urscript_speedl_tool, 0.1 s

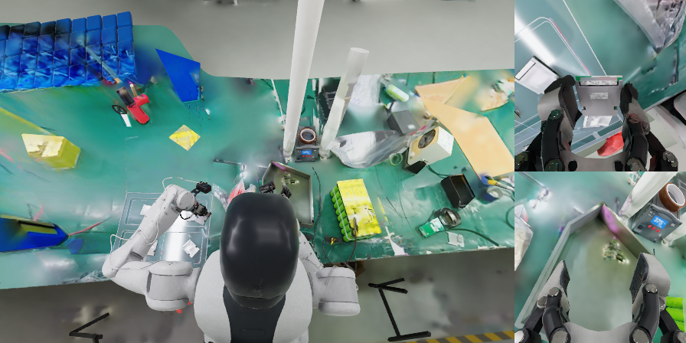R 85 1154 432, -8 49 87, 88 -37 29, 79. L -273 1234 335, 26 97 -1, 86 -23 -45, 51. Camera 1330, -1 91 41, 100 1 0

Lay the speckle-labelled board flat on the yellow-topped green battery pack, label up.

speedl(in_tool([0.030, -0.096, 0.009, -0.03, 0.05, -0.22]), a=5) # right
rq_move(90) # right
speedl(in_tool([0.125, 0.058, 0.009, -0.25, 0.19, -0.54]), a=5) # left
rq_move(235) # left
